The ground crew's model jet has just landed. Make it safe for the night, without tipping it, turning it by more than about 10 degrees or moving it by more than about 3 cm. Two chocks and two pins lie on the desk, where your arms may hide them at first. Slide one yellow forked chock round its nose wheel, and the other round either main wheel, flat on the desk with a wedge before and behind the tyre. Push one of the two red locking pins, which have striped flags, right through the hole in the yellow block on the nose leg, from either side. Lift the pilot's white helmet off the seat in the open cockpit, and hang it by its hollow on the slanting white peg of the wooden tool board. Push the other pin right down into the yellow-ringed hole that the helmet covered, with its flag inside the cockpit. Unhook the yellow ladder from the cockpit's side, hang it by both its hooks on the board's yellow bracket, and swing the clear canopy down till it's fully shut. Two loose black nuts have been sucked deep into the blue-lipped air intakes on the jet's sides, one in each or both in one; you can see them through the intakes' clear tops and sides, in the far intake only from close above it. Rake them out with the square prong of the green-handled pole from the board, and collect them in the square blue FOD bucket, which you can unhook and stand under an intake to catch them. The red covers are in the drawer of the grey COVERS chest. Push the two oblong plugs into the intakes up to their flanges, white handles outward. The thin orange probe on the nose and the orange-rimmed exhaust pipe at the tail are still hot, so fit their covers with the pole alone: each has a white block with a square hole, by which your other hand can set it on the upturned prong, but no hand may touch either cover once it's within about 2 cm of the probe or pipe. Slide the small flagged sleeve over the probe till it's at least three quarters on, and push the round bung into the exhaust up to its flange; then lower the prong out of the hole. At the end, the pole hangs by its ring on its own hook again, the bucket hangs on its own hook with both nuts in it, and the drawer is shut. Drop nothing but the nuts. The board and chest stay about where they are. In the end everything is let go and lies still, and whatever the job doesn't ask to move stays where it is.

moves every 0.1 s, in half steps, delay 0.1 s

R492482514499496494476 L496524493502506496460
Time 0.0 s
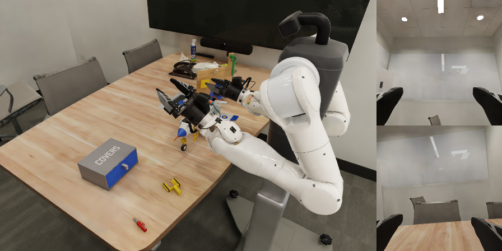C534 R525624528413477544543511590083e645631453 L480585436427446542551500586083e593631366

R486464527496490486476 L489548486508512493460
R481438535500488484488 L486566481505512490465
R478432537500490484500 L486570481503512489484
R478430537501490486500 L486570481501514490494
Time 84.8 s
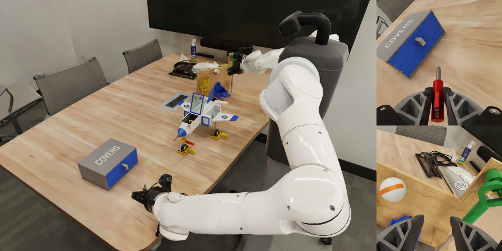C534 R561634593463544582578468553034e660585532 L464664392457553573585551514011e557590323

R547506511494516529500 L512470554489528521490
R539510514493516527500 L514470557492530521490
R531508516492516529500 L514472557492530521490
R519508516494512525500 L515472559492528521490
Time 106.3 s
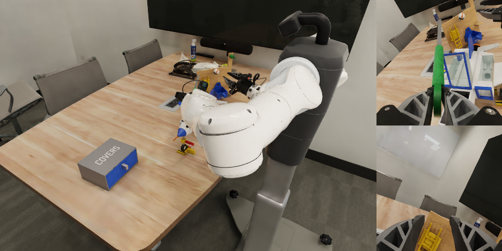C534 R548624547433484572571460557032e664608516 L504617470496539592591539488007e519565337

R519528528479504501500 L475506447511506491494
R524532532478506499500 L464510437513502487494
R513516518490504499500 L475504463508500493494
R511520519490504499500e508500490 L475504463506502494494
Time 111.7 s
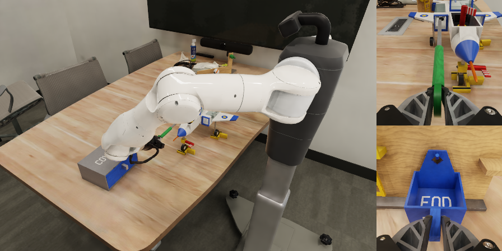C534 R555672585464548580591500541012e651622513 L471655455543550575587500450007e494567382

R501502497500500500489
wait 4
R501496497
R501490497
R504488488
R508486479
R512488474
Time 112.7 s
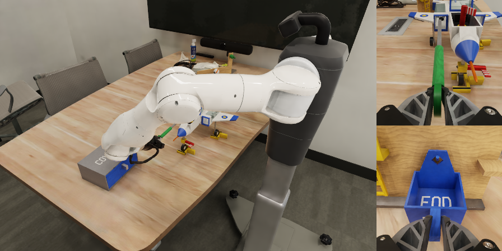C534 R555671583464548580591500541012e652621512 L471655455543550575587500450007e494567382

R512486474
R511480475497494495490
R508476474495488491490
R504460476493480488490
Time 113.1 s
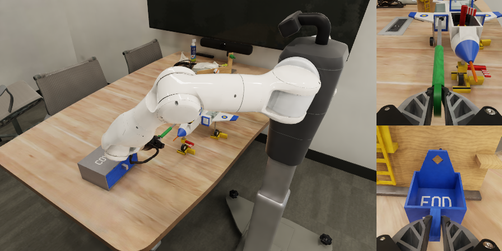C534 R558669576463551578590498544012e657618512 L471655455543550575587500450007e494567382

R501452471487474482490
R495428473489472481490
R490416471490472483490
R483402468490472483490
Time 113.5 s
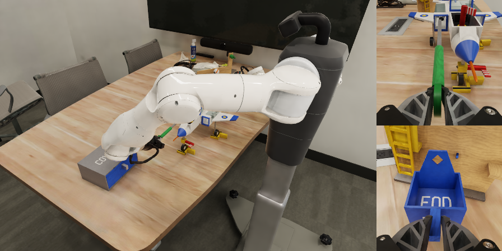C534 R558659569458564564579492560012e662608518 L471655455543550575587500450007e494567382

R482394466490472483490
R475388463491470485490
R474386462492472486490e478418565
R472388454492472486490e474394572
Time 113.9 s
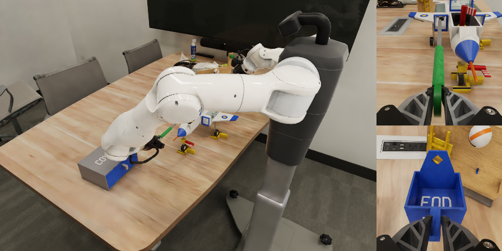C534 R555640560456577546563490577012e660598526 L471655455543550575587500450007e494567382

R476398445494470483490
R476412430492470484490
R476420421493470485490
R480446428495476489490
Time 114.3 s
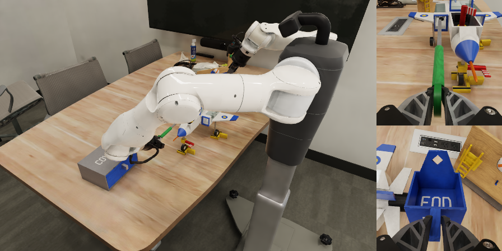C534 R551624547459586530546491588012e654580538 L471655455543550575587500450007e494567382

R484466435497480490490
R488476435497482490490
R490482460500488496490
R491494459500490496490
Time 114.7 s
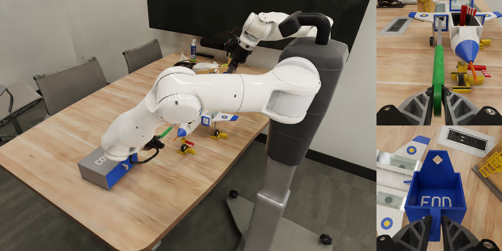C534 R549617531463591519530492595012e645564543 L471655455543550575587500450007e494567382

R491502440496488493490
R492504430495484491490e459460509
R496502455497490495490e471478506
R496510455498490497490
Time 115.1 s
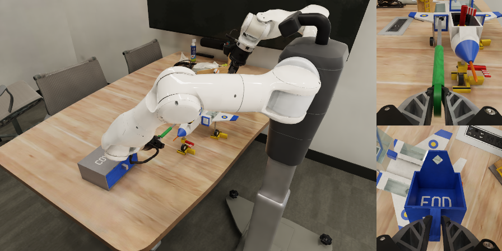C534 R547617519466593513522494597012e638555544 L471655455543550575587500450007e494567382

R494518440496488493490
R496522432498486492490
R497512457500490496490
R497518457499490494490
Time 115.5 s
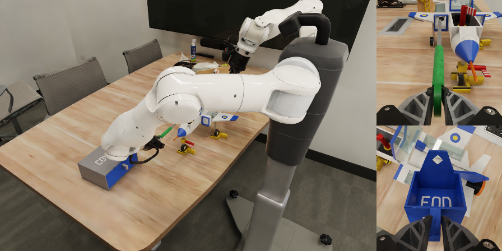C534 R546620509469595509515495599012e631549544 L471655455543550575587500450007e494567382

R495526445497490495490
R498520459498492497490
R498522459498492497490
R494530448497490495490
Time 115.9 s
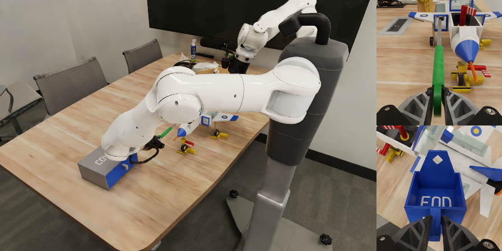C534 R546625499473596505509497600012e621544544 L471655455543550575587500450007e494567382

R499522463500490496490
R498524466500492496490
R493534453498490497490
R496530458498490497490
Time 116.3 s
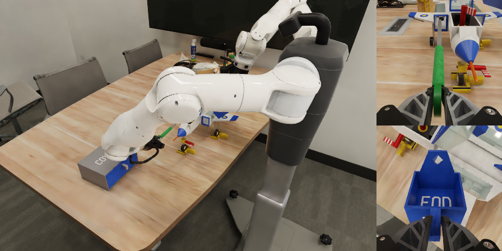C534 R546630492476597503504498600012e612541543 L471655455543550575587500450007e494567382

R496526467499492494490
R492526472498494497490
R493524474498494497490
R496518479499494498490
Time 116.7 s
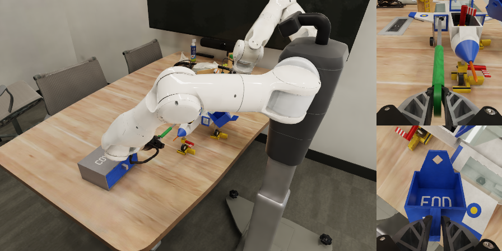C534 R545638484480598500497499600012e599541541 L471655455543550575587500450007e494567382

R492514484499496498490
R494512487499496498490
R494510490e484516500
R494510490499496498490e485516502
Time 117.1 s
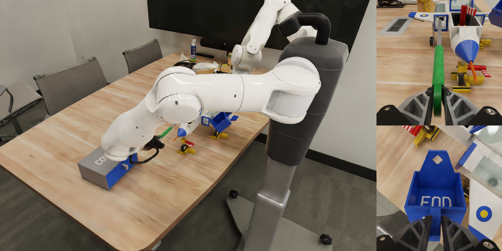C534 R545641481481598499494499600012e594542540 L471655455543550575587500450007e494567382

R494510490
R494508490500496500490
R495506491
R494502494
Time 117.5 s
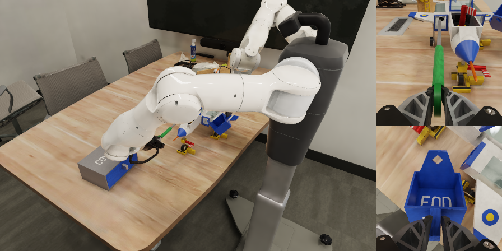C534 R544643480483598499492500600012e591544539 L471655455543550575587500450007e494567382

R495498496
R496498498
R496498498
R496498498
R496498498
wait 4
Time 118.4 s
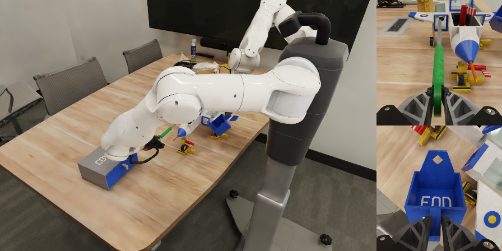C534 R544643479482598499491500600012e590544539 L471655455543550575587500450007e494567382

R497508495499506503490
R492518491501512506490
R495524489502512508490
R500522488501510506490
R504520491502510503490
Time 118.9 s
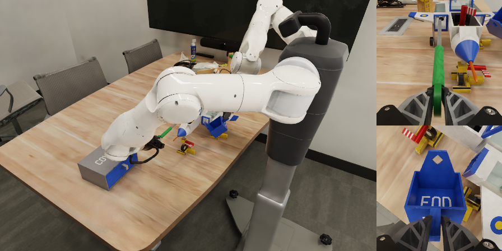C534 R541646477476597501500499600012e586546538 L471655455543550575587500450007e494567382

R500514493501508502490
R503514493501506502490
R500514496502506503490
R501514495502506503490
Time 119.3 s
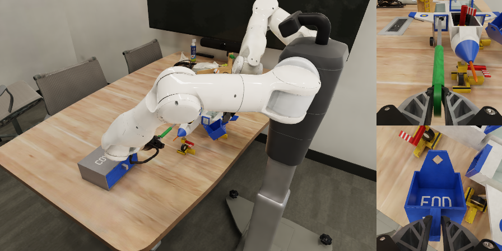C534 R541649475474596503506499600012e582548537 L471655455543550575587500450007e494567382

R501512495501506502490e486520499
R503508498e494516501
hold
hold
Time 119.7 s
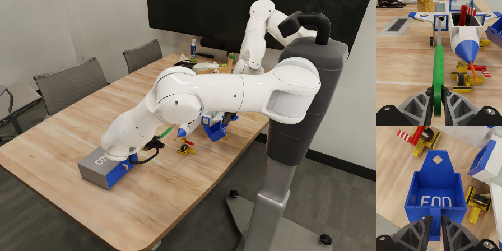C534 R541651474472596504509498600012e579551536 L471655455543550575587500450007e494567382

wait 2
R496514498503510505490
R491528496503518510490
R495542491503522512490
R491546494504528514490
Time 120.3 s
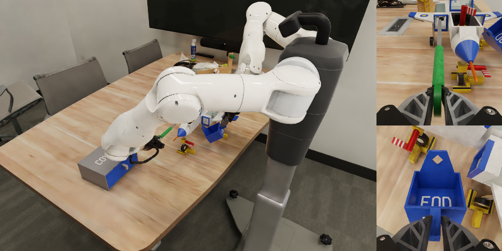C534 R538654474467594509519498598012e575554534 L471655455543550575587500450007e494567382

R495550491504528514490
R492550491505528516490
R491550494504526514490
R486548497504526514490
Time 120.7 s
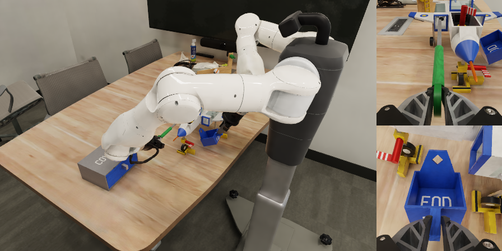C534 R535663472458588520540499592012e564564526 L471655455543550575587500450007e494567382

R480534510507522512490
R473522517508516509490
R465514524508514509490
R466512525508512509490
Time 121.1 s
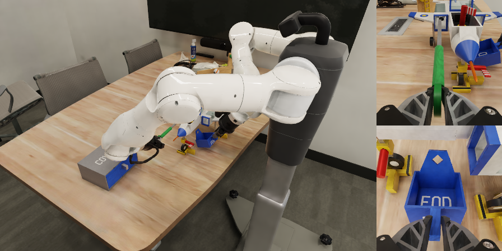C534 R530669474454584529553500585012e558570520 L471655455543550575587500450007e494567382

R466510525508510509490e485498479
R466510525508510509490e485498479
R463506527508510509490
R464508526508512509490
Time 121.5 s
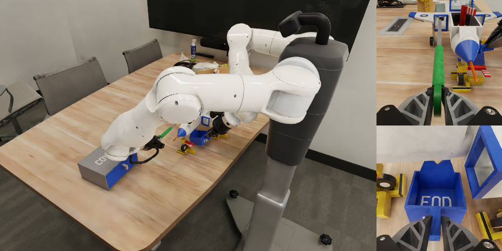C534 R522671479450578538560499580012e555571516 L471655455543550575587500450007e494567382

R466510525508512509490
R465510524510510508490
R468508524509510506490
R474506518506508506490
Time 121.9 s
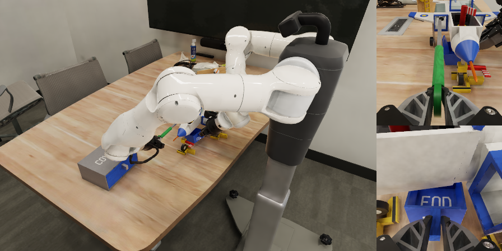C534 R514673484449572546567499574012e554573513 L471655455543550575587500450007e494567382

R480506517504508507490
R489504509502504503490
R494504509503502501490
R491504508504504502490
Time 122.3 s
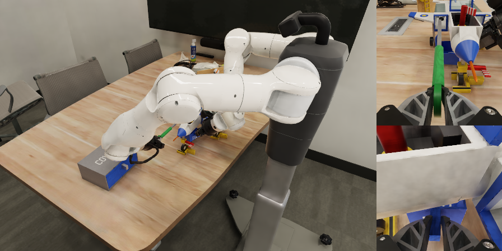C534 R511674487448569550570500571012e553574511 L471655455543550575587500450007e494567382

R489504509504504502490e492498484
R489504509504504502490
R486500511
R487502510502502503490
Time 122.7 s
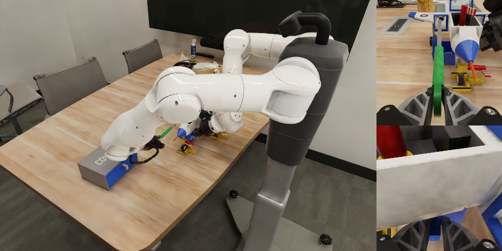C534 R508674488449567553572500569012e552575509 L471655455543550575587500450007e494567382

R494502506
hold
hold
hold
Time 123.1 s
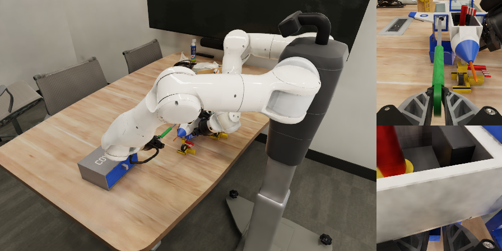C534 R507674489449566554573500569012e552575509 L471655455543550575587500450007e494567382

L503500505
L506500510
L512500516498502501494
L514500519
L519500531
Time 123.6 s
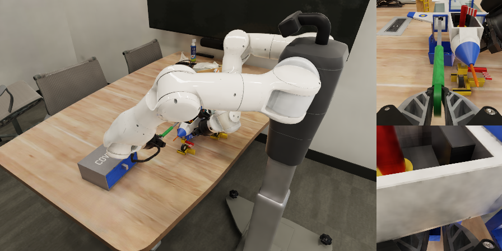C534 R507674489448566554573500569012e552575508 L472655458543550575586500450007e494566383

L523502538
L525500541
L524500539
L524500539
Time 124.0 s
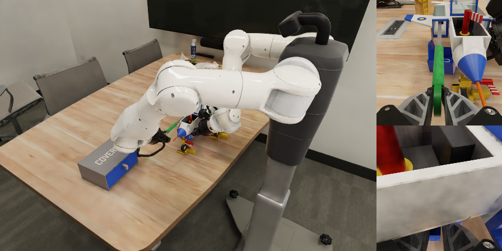C534 R507674489448566554573500569012e552575508 L477656465543551575586500450007e494564387

L525498541
L525498541e501488532
L525498541e502488534
L515500521
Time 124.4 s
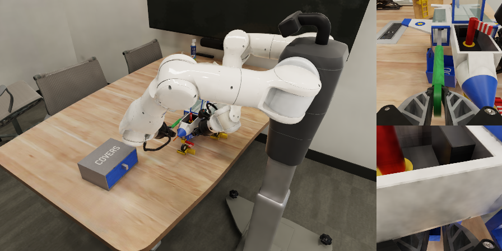C534 R507674489448566554573500569012e552575508 L482656474543551575586500450007e494563392

L513500518
L512500523
L516498526
L508498514
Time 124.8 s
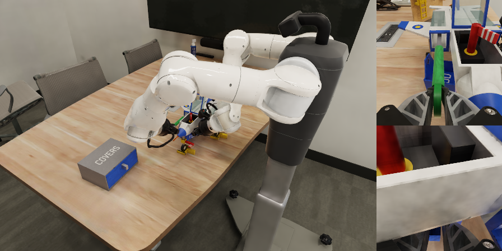C534 R507674489448566554573500569012e552575508 L485656478544551574586500449007e494562395

L507498512
L507500515
L508498516e504494521
L508500514e504492521
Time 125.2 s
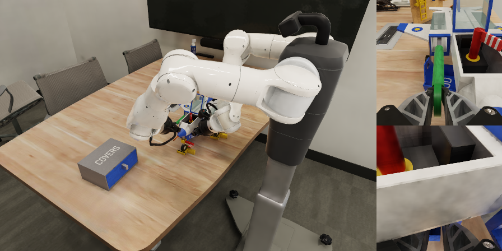C534 R507674489448566554573500569012e552575508 L486656481544551574586500449007e494561397

L507500512
L506500510
L505498509
L503498505
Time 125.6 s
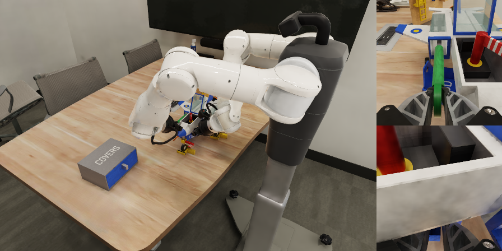C534 R507674489448566554573500569012e552575508 L488656483544551574586500449007e495561400

hold
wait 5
L498506501502498499494
L498512501
L498512497
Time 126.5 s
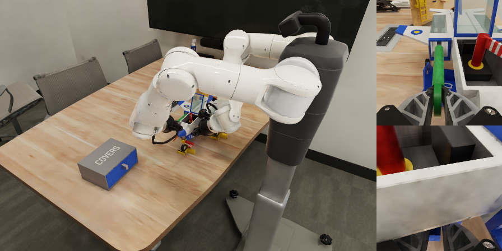C534 R507674489448566554573500569012e552575508 L488656484543550575587500450007e495561400

L495508496
L496504493
L495502491
L490502480
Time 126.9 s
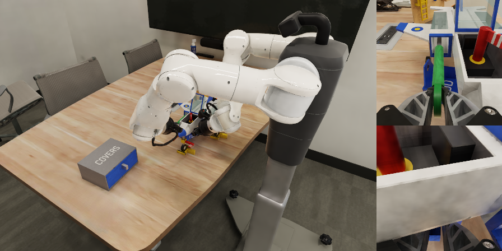C534 R507674489448566554573500569012e552575508 L487658483543550575587500451007e494562400

L485502472
L482504466
L481502465
L480502463
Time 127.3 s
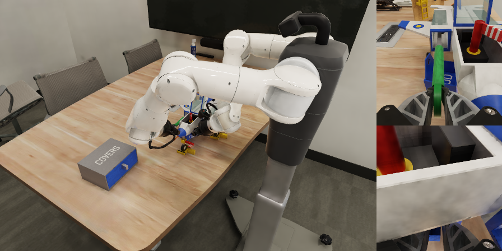C534 R507674489448566554573500569012e552575508 L484658478543550575587500450007e494563397

L479502466
L481504465
L480504463
L481502465
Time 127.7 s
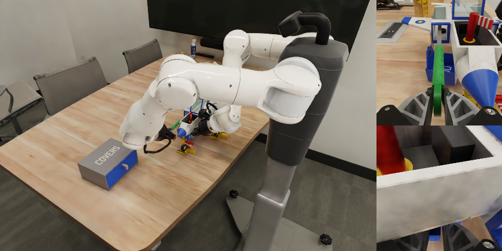C534 R507674489448566554573500569012e552575508 L480658471543550575587500450007e494564393

L479502466
L483502468
L485502472
L487502475
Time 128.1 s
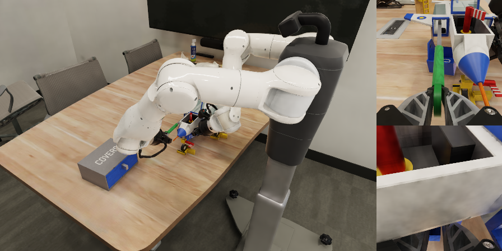C534 R507674489448566554573500569012e552575508 L477658466543550575587500450007e494565390

L485502476
L485502476
L485502476
L486498473
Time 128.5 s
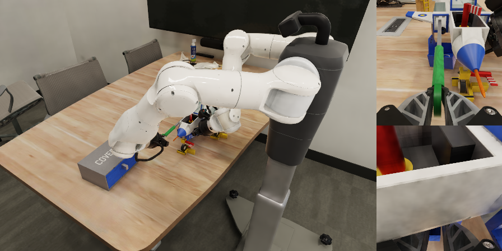C534 R507674489448566554573500569012e552575508 L474658461543550575587500450007e494566388

L487494475
L490494483
L486484481
L482476471
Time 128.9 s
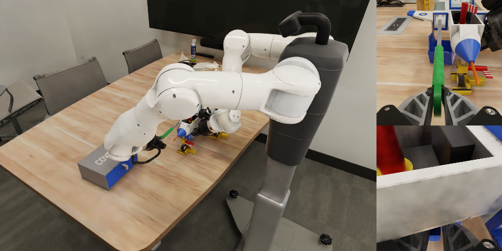C534 R507674489448566554573500569012e552575508 L472657457543550575587500450007e494566386

L486484481
L496498493
hold
hold
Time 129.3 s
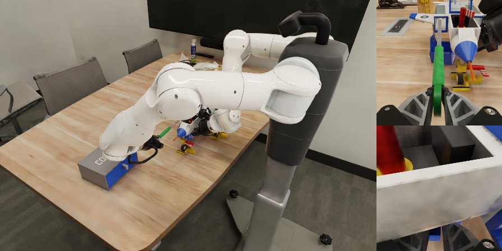C534 R507674489448566554573500569012e552575509 L470654454543550575587500450007e494564382

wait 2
R520496490496498493490 L508480490503500498494
R541490480491496489490 L518456484510500497494
R545488477488494488490 L530446480511500495494
R540488481489494490490 L540446478511500495494
R528490485491496494490 L535456484510498497494
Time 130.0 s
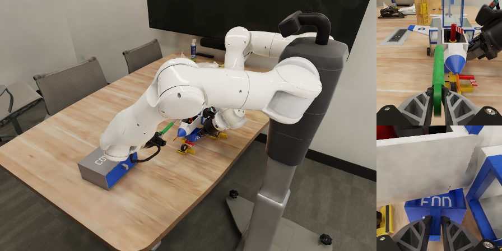C534 R515673486452573548570499571012e553573512 L474646450544544578587501451007e496560376

R528490485493496492490 L542484477508498498494e519492442
R532490483492494491490 L555504467e523504434
R532490483492494491490 L557506467505500497494
R530490484490496492490 L540522473500502500494
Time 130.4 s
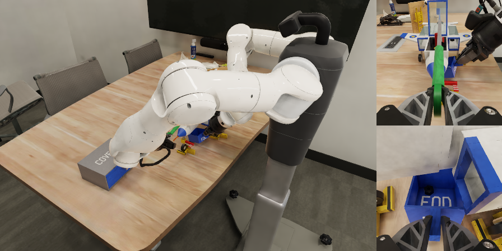C534 R521672483455578542568499574012e556571516 L484643444544540581587502452007e500557365

R528490485491496494490 L524542474494502501494
R525492487494496494490 L517542478494500501494e505522481
R519494489494496494490 L515532482496500500494e508524474
R509496495 L511524498492500502494
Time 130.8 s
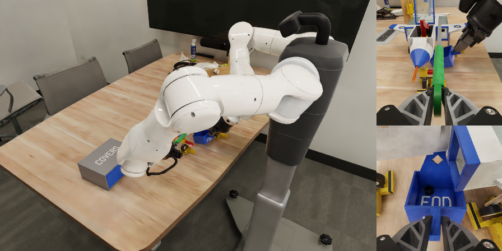C534 R527670480458583537565500576012e558570519 L489651438544543579587501451007e501559361

Re496488493 L511520510489502505494
Re494488490 L512516512490502503494
R498498501 L506512506
L506504506e501508495
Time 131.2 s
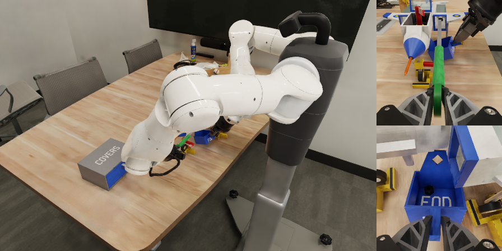C534 R528670479458584536565500576012e558568519 L491655439543549575587500450007e501559361

L506504510e501508495
L508502514
L508502514
L508502514
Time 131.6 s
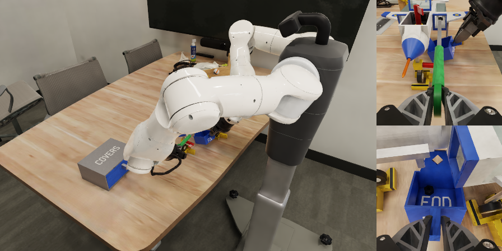C534 R528670479458583536565500576012e558568519 L492655441543550575587500450007e501560361

L505502509
hold
hold
hold
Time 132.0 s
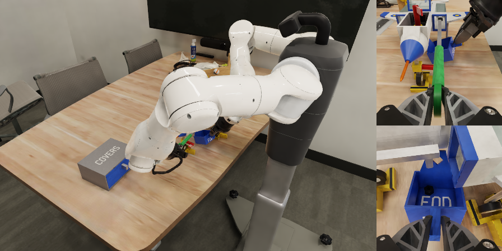C534 R528670479458584536565500576012e558568519 L493656443543550575587500450007e501560362

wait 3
L503500505
L505498509
L510498517
L513498522
L520498532
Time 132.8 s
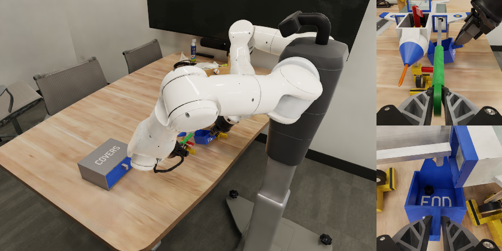C534 R528670479458584536565500576012e558568519 L494656445543550575587500450007e500559363

L523500538
L526498538
L526500538
L524500539
